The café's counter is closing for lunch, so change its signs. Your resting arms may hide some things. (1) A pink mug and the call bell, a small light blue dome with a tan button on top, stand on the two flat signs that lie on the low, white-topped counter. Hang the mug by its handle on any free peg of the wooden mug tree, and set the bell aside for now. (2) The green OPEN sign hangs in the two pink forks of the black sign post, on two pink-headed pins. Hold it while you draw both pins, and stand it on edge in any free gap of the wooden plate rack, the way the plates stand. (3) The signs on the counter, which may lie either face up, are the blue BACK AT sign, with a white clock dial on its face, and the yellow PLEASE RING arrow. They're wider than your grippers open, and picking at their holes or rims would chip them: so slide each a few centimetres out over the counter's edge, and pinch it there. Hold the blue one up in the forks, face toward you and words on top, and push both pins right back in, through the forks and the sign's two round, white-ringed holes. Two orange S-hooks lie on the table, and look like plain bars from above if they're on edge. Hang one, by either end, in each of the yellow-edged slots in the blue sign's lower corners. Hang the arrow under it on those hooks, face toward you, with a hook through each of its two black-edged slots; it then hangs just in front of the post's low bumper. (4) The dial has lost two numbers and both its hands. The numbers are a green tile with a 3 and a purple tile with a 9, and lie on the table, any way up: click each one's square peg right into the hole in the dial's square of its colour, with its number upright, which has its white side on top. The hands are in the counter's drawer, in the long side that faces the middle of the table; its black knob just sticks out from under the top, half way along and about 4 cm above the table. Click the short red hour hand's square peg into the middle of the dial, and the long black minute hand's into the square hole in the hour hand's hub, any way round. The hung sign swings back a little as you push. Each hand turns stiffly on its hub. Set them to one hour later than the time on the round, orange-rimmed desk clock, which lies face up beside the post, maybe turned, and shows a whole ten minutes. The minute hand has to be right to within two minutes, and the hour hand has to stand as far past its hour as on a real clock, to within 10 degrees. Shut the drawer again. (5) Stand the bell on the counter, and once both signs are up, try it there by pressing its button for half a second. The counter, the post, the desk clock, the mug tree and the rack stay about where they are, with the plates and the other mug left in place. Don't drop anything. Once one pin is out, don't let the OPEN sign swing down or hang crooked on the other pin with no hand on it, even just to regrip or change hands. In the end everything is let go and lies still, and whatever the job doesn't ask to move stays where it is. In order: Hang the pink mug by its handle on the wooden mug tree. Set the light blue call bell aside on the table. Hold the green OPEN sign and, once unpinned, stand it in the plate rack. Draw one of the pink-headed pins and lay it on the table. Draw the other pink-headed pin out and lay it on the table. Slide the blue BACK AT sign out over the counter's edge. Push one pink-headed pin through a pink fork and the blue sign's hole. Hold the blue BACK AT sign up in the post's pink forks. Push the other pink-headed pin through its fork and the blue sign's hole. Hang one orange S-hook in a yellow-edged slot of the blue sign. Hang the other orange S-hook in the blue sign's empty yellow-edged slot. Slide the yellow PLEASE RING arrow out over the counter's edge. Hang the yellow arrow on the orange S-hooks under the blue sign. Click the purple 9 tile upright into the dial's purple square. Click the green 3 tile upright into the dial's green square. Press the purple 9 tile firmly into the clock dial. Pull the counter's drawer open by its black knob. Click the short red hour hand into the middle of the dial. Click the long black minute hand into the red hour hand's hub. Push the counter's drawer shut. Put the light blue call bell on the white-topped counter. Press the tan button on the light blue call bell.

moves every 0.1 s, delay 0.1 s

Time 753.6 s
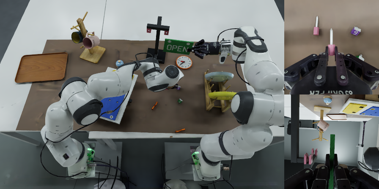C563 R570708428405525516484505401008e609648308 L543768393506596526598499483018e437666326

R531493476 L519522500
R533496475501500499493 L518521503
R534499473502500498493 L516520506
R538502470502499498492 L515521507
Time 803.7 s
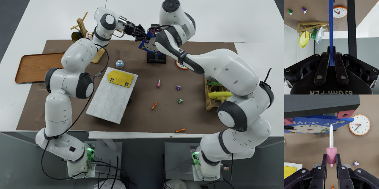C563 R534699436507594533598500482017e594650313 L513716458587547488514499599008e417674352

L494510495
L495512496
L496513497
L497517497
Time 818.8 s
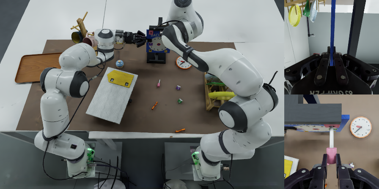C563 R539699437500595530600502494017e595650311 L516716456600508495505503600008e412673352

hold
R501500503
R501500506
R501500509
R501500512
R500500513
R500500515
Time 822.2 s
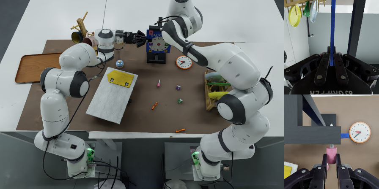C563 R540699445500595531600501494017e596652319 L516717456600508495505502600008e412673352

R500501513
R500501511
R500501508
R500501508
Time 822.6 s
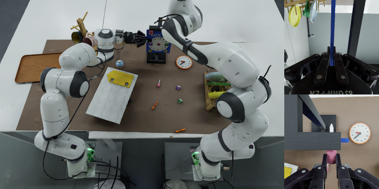C563 R540699446500595530600501494017e596653321 L516717456600508495505502600008e412673352

R500501508
R500501508
R500501508
R500501508
R499501507
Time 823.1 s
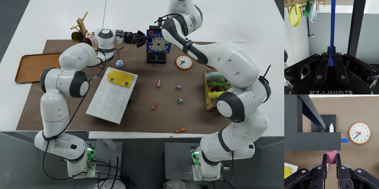C563 R540698446501595530600501494017e596653322 L516717456600508495505503600008e412673352

R499501507
R500501510
R500501513
R500501513
R500501512
R500501512
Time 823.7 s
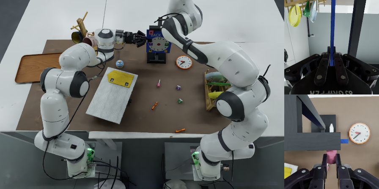C563 R540698447501596529600501494017e596654323 L516716456600508495505503600008e412673352

R500501511
R500502511
R500502511
R500502511
R500502511
R500501512
R500500514
R500500514
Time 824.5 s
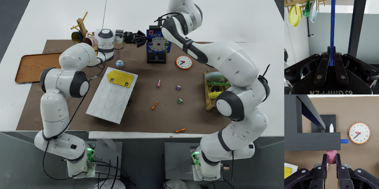C563 R540698447501596529600501494017e596654323 L516716456600508495505503600008e412673352

R500501514
R501501513
R501501513
R501501513
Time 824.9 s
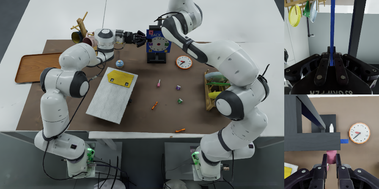C563 R540698447501596529600501494017e596654324 L516716456600508495505503600008e412673352

R501501513
R501501513
R501501513
R501501507
R500501502
R501501502503500501519
R501501502503500501519
R501501502503500501519
R501502500502500500512
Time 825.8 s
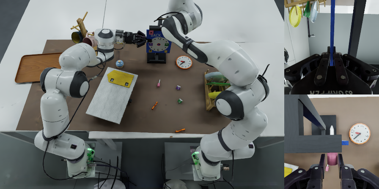C563 R540698448501596529600501494030e596654324 L516717455599509494506503600008e412673352

R500501498 L498499502
R500500497 L498498502
R501498497 L498498502
R502498496 L498498502
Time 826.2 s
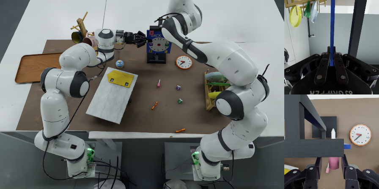C563 R540699449500595530600502494036e596654324 L517717455599509494506503600008e412673352

R502497496 L498499502
R502497496 L498498502
R502498497 L498498502
R502486494 L498499502
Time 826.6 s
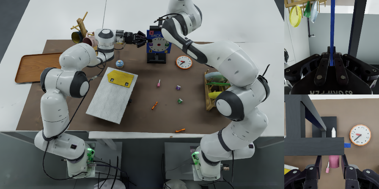C563 R540698448500595531600501494036e596654322 L517717455599509494506503600008e412673352

R502473490 L499499501
R500470482 L499499501
R497471474499501501500
R488492462
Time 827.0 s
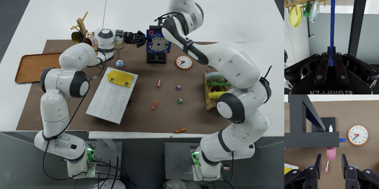C563 R540693446502594533600500494036e595653320 L516717455599509494506503600008e412673352

R480514452497502503500
R479542452497503503500
R480561456498504503500
R484573464498503503500
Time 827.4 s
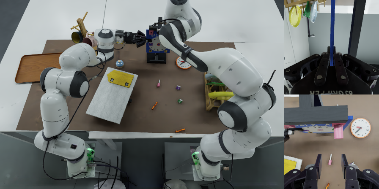C563 R535696435501595532600501492036e595650311 L516717456599509494506503600008e412673352

R488578470498503504500
R490578474498503504500
R491577477498502505500
R492575477497502505500
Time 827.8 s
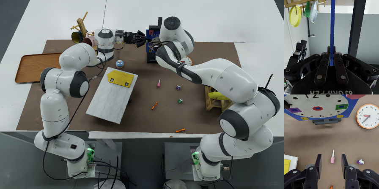C563 R532723426501595531599503488036e594648304 L516717456599509494506503600008e412673352

R493573476497502505500
R494571475497502505500
R494570475498502505500
R494569474498502504500
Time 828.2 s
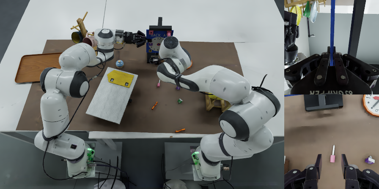C563 R532744420499596529599505486036e594648304 L516717456599508494505502600008e412673352

R495569474498502504500
R494560477498501504500
R492553481497500504500
R491546484497500503500
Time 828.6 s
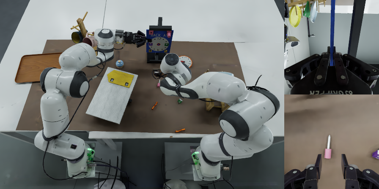C563 R535764411498596528598507483036e594648305 L516717456599508494505502600008e412673352

R490543486497500503500
R488530492498500503500
R487518498498500503500
R487507504
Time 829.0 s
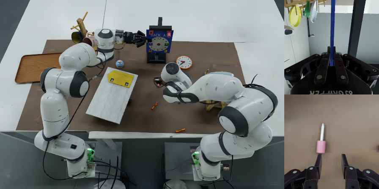C563 R536776404497596527598508482036e594649308 L516717456600508494505502600008e412673352

R486501507
R486500508
R486500507
R487501507
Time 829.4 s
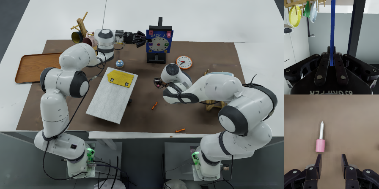C563 R535776405496596527598509482036e594649309 L516717456600508494505502600008e412673352

R490502506
R494503505
R497502503
hold
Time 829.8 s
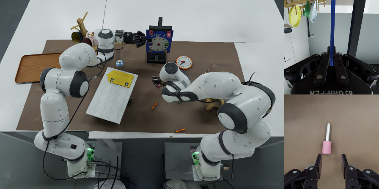C563 R532777407494596526598510482036e594650312 L516717456600508495505502600008e412673352

hold
R502498498
R503498498
R503498498
R503498498
R503498498
R503498498
R502498498
R502497499
R502497499
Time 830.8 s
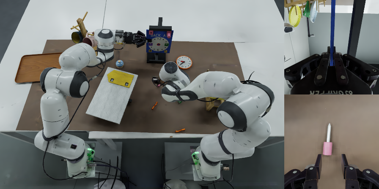C563 R532777407495597525598510482036e594650313 L516717456600508495505503600008e412673352

R502497499
R502497499
R501498499
R501499498
R501501498
R500501498
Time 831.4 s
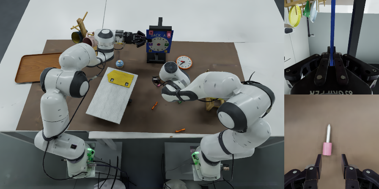C563 R532776407495596526598510482036e594650312 L516717456600508495505503600008e412673352

R500501498
hold
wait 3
R495507504497503497500
R491514509494506493500
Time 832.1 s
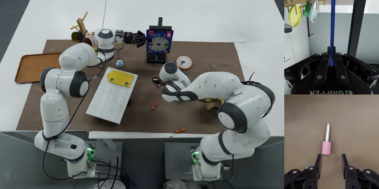C563 R533777406496597525598509482036e594650312 L516717456600508495505503600008e412673352

R488520512493507492500
R483525517493506494500
R485529519494503498500
R489531518495501500500
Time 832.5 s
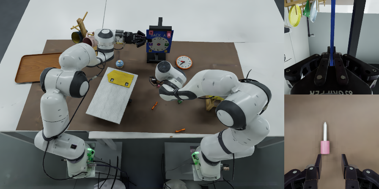C563 R532778406505597523597500475036e593651316 L516716456600508495505503600008e412673352

R493529515496500500500
R495525512497500500500
R494519510
R493514509
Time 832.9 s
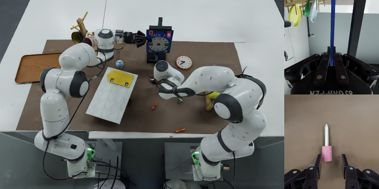C563 R531783408506598520597499474036e593654322 L516716456600508495505503600008e412673352

R494512509
R494511510
R495511510498500501464
R495511510498500501464
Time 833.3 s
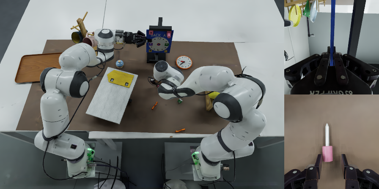C563 R531783408506598520597499474036e593654323 L516716456600508495505503600008e412673352

R495512508498500501465
R496511505498499501480
R498510501498499500482
R499510497498499500482
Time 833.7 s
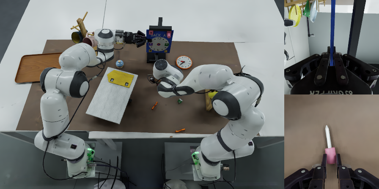C563 R530784412505598520597500474018e592655325 L516716456600508495505503600008e412673352

R501510495498500500482
R501510495
R501510495
R501510495
R501510495
R501496495
R501482495
R501468495
R500455495
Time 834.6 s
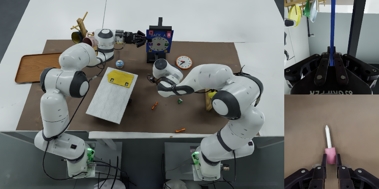C563 R529783412505598519596500473018e592655325 L516716456600508495505503600008e412673352

R500444496500497500490
R501439496501496499490
R500430498502496499490
R499424499502495499490
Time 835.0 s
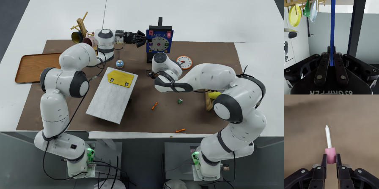C563 R527769414505598520597500475018e592653320 L516716456600508495505503600008e412673352

R496418502503494499490
R494416503503494499490
R491417505503493499490
R489419506503492500490
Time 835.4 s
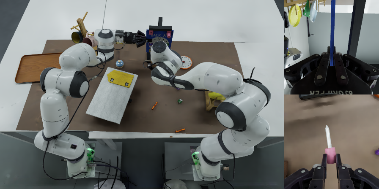C563 R525749418506597524598500478018e592651313 L516716456600508495505503600008e412673352

R485421508503491500490
R482422509503490500490
R479423509504490500490
R477424511504489500490
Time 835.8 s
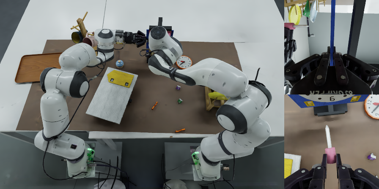C563 R521726424505596529599500484018e592650311 L516716456600508495505503600008e412673352

R478431511503490500490
R479438512503490499490
R483455515501492499490
R485469517500493500490
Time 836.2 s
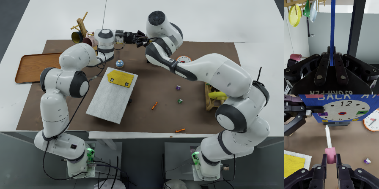C563 R516704429503594535600500491018e591651314 L516716456600508495505503600008e412673352

R488484519499494500490
R491492521499495500490
R492496514499495500490
R493496505499496500490
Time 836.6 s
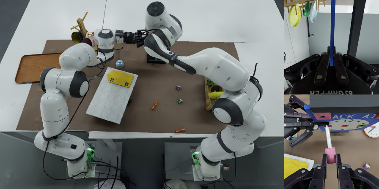C563 R515701436503594535600500492018e590654320 L516717456600508495505503600008e412673352

R494494498499496500490
R495492493500496499490
R495491492500496499490
R496491492500496499490
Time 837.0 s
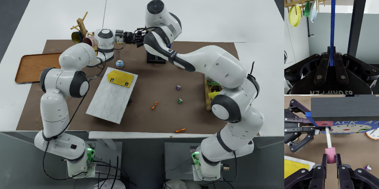C563 R515702438502594535600500493018e589655323 L516717456600508495505503600008e412673352

R497493493500496499490
R499495495
R501497496
R502499497
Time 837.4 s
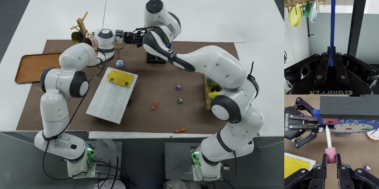C563 R513700437502594535600500496018e589655323 L516717456600508495505503600008e412673352

R503500498
R503500498
R503500498
R502498498499504501490
R501497497499506501490
R500496497499509502490
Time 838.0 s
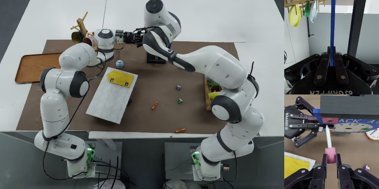C563 R513700436502594534600499496018e589655323 L516717456600508495505503600008e412673352

R497495498499511502490
R495495499498512503490
R493495500498512503490
R491498504499510502490
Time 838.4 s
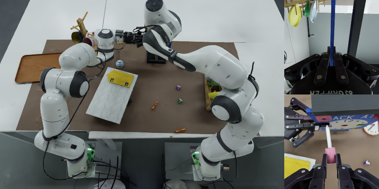C563 R515698435504594533599500488018e589655323 L516717456600508495505503600008e412673352

R490501507499507502490
R490504509500505502490
R490506510500503502490
R491506510500503501490
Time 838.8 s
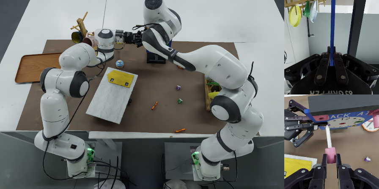C563 R515696434505595532599501483018e588655323 L516717456600508495505503600008e412673352

R491506509
R491505509
R492505507
R494504505
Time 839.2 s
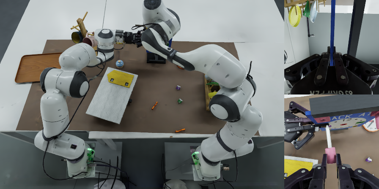C563 R513697435505595532598501481018e587656325 L516717456600508495505503600008e412673352

R497501503
hold
R501497499
R502498498
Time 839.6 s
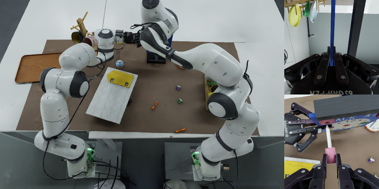C563 R512698437505595531598502480018e586657327 L516717456600508495505503600008e412673352

R502499498
R502500498
R502500498
R502500498
R502500498
R502500498
R502500498
R502500498
R502500498
R502500498
R502500498
R502500499
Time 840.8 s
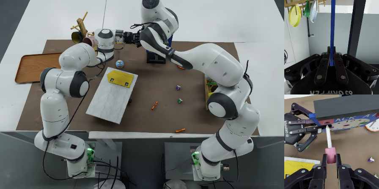C563 R512698436505595531598502480018e586657327 L516717456600508495505503600008e412673352

hold
hold
hold
hold
